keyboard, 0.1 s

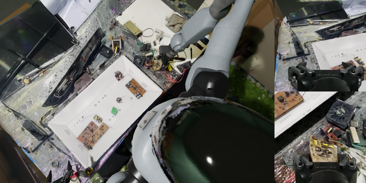R 161 1029 441, -26 97 -3, -11 0 99, 82. L -415 853 -209, -38 60 70, 88 -1 48, 102. Camera 1076, 0 97 22, 100 0 0

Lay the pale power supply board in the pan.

R> r11 s1 x9
